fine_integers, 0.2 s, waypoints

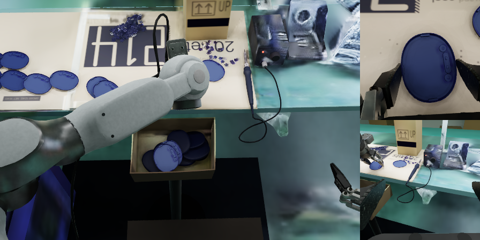R 422 -327 199, 94 26 -23, 27 -96 0, 100. L 733 7 13, 54 5 -84, 10 -99 0, 64. Camera 110 10 845, 53 -1 -85, -2 -100 0
42171,-32722,19879,-23214,-3160,-18358,10040,73318,658,1300,-29849,-1512,-8752,6442

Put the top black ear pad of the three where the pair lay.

42171,-32722,19879,-23213,-3160,-18358,10040,73411,420,820,-29895,-1463,-8742,8450
